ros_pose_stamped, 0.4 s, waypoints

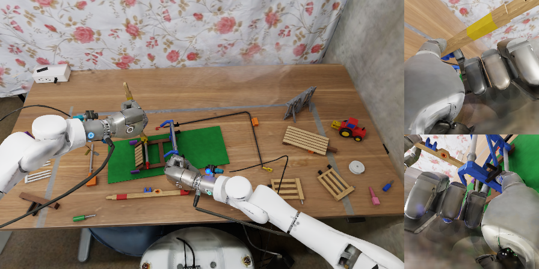R 505 56 59, 96 15 -25, 13 -99 -10, 12, tips -39 -155 236, -39 -174 237, -19 -147 138, 2 -149 134, 22 -157 126. L 605 182 203, 95 6 -31, 8 -99 8, 13, tips -67 158 223, -68 180 224, -35 155 127, -17 158 124, 2 165 116. Camera 33 -8 896, 56 -3 -83, -6 -100 0
right_pose: {position: {x: 0.5052, y: 0.0557, z: 0.0592}, orientation: {x: -0.791, y: -0.020, z: -0.607, w: 0.078}}
right_gripper: {position: 0.0115}
right_thumb: {thumb_x: -0.0392, thumb_y: -0.1548, thumb_z: 0.2357}
right_index: {index_x: -0.0387, index_y: -0.1736, index_z: 0.2369}
right_middle: {middle_x: -0.0186, middle_y: -0.1475, middle_z: 0.1383}
right_ring: {ring_x: 0.0023, ring_y: -0.1493, ring_z: 0.1337}
right_little: {little_x: 0.0223, little_y: -0.1566, little_z: 0.1260}
left_pose: {position: {x: 0.6046, y: 0.1823, z: 0.2026}, orientation: {x: 0.808, y: 0.057, z: 0.586, w: 0.007}}
left_gripper: {position: 0.0125}
left_thumb: {thumb_x: -0.0673, thumb_y: 0.1583, thumb_z: 0.2226}
left_index: {index_x: -0.0684, index_y: 0.1804, index_z: 0.2243}
left_middle: {middle_x: -0.0351, middle_y: 0.1550, middle_z: 0.1273}
left_ring: {ring_x: -0.0167, ring_y: 0.1582, ring_z: 0.1237}
left_little: {little_x: 0.0016, little_y: 0.1647, little_z: 0.1163}

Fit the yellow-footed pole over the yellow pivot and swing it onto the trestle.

right_pose: {position: {x: 0.5053, y: 0.0556, z: 0.0593}, orientation: {x: -0.790, y: -0.020, z: -0.607, w: 0.078}}
right_gripper: {position: 0.0000}
right_thumb: {thumb_x: -0.0393, thumb_y: -0.1546, thumb_z: 0.2359}
right_index: {index_x: -0.0387, index_y: -0.1735, index_z: 0.2368}
right_ring: {ring_x: 0.0022, ring_y: -0.1493, ring_z: 0.1336}
right_little: {little_x: 0.0223, little_y: -0.1567, little_z: 0.1259}
left_pose: {position: {x: 0.6034, y: 0.1811, z: 0.2085}, orientation: {x: 0.809, y: 0.056, z: 0.585, w: 0.006}}
left_gripper: {position: 0.0000}
left_thumb: {thumb_x: -0.0675, thumb_y: 0.1578, thumb_z: 0.2229}
left_index: {index_x: -0.0683, index_y: 0.1801, index_z: 0.2242}
